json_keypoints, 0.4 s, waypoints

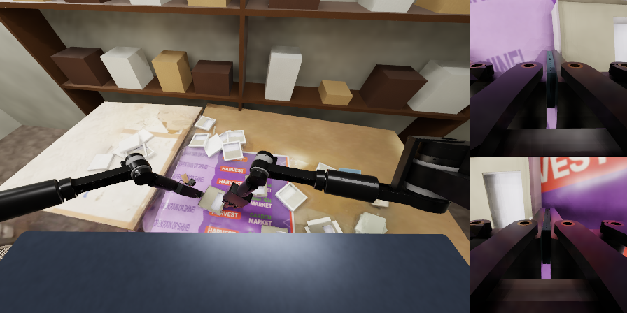R 399 41 21, 13 32 -94, -37 -87 -34, 0. L 451 170 21, 24 -35 -91, -45 -87 21, 0. Base. Camera 110 -2 773, 61 1 -79, 1 -100 0
{"right": {"points": [384.3, 3.3, 133.7, 403.1, 49.8, 24.2, 395.8, 32.5, 17.4]}, "left": {"points": [421.8, 211.8, 130.1, 446.5, 161.5, 23.5, 455.6, 178.9, 19.3]}, "base": [0.0, 0.0, 0.000]}

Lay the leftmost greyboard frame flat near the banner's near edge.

{"right": {"points": [384.7, 3.3, 163.2, 403.4, 49.6, 53.6, 396.1, 32.3, 46.9]}, "left": {"points": [422.3, 211.0, 159.8, 447.2, 161.0, 53.1, 456.3, 178.3, 49.0]}}
